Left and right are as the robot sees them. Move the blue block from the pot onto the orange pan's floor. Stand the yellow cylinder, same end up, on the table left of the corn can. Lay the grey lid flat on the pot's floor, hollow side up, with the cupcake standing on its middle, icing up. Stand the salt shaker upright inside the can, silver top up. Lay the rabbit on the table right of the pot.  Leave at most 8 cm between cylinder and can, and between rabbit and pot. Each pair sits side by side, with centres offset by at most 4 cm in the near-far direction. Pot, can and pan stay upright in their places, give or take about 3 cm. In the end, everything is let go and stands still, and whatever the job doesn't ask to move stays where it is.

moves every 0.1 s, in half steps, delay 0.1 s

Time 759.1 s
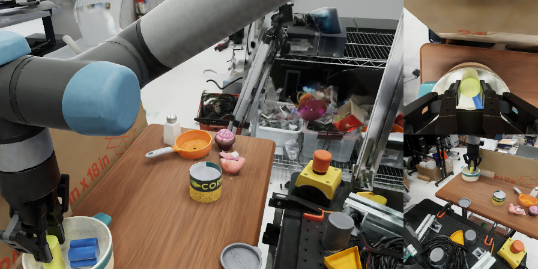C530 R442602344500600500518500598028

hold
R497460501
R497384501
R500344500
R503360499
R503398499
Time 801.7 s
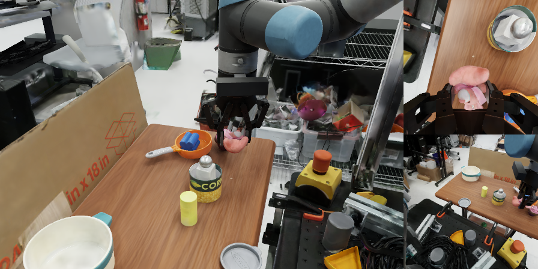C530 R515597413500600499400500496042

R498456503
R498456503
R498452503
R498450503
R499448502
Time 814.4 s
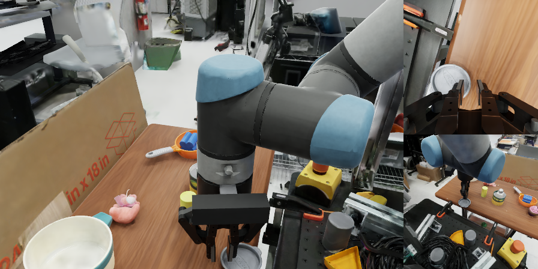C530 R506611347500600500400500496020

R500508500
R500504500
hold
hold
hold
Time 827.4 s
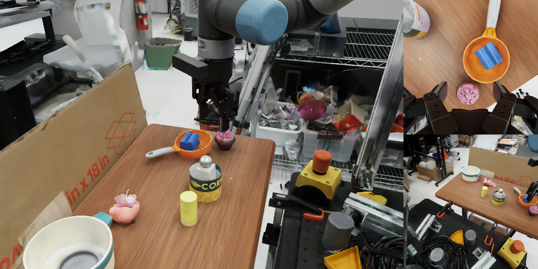C530 R508597431499600500443499582068

R534502518499510497500
R517502510
R510500506
R507500504
R505500503
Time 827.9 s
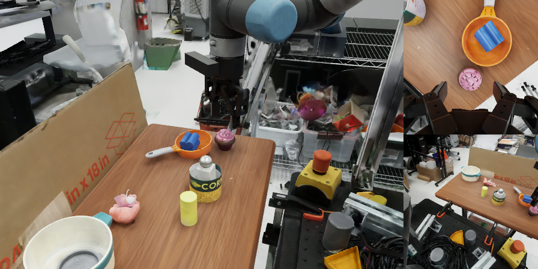C530 R512597433500600500447500585068

hold
hold
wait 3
R497522501
R497566501
R498590499
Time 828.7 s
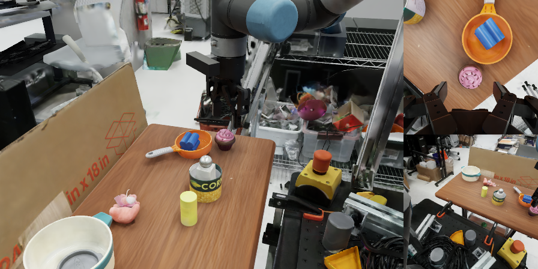C530 R512598434500600500447500585068

R499582497
R500562496
R500540496
R500524496
R500516496
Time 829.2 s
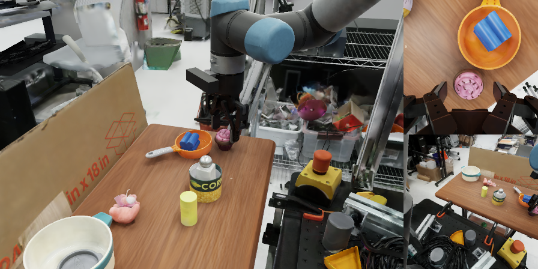C530 R512607434500600501447499585068

R500510496
R502506497
hold
hold
hold
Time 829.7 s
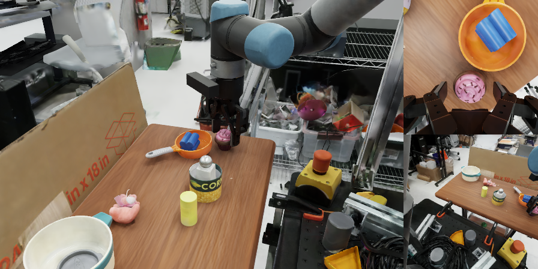C530 R512609434500600500447500585068

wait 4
R499496502
R499496502
R499496502
R499496502502500501460
R499496502500500500460
R499498502500500500460
hold
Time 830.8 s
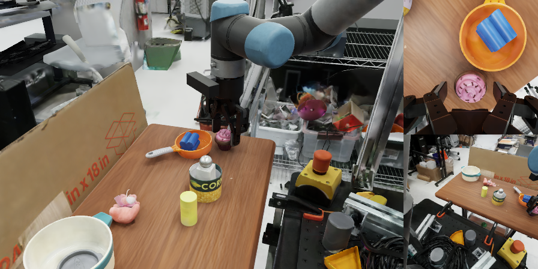C530 R512608434500600500447500585056

R499498502500500500460
R500500500500500500460
R500500500500500500460
R500500500500500500460
hold
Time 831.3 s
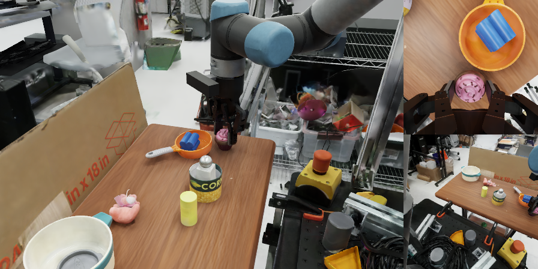C530 R512608434500600500447500585047

hold
R500476500
R500430500
R500408500
R500418500
R500440500
R500464500
R500482500
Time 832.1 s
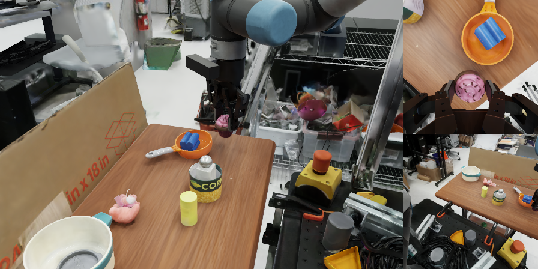C530 R512598434500600500447500585047

R500492500
hold
R500504500
R500506500
R500506500
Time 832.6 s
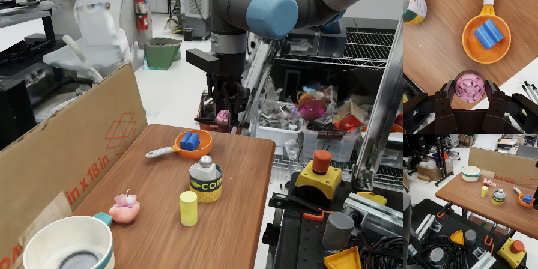C530 R512596434500600500447500585047

R500506500
R501508498
R501508498
R501506498
R501506498
hold
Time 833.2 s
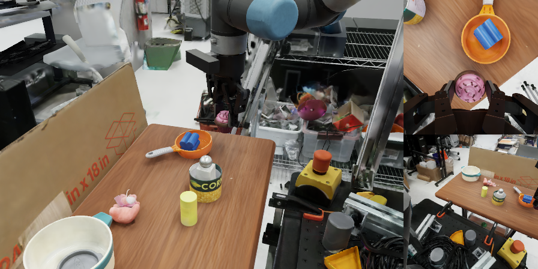C530 R512596434500600500447500585047

hold
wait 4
R487496490
R449494465
R393490422
R333484367
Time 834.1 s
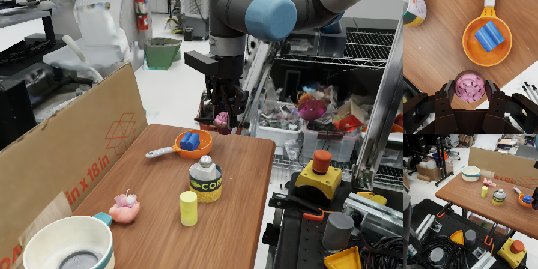C530 R509597431500600500447500585047

R283478306
R318480332
R301478284
R357482334
R338480284
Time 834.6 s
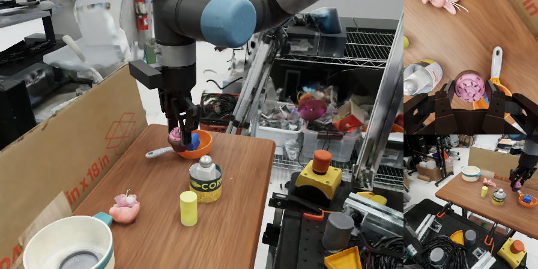C530 R481594406501600500447500585047

R379484332
R365480279
R400484328
R393482282
R398482259
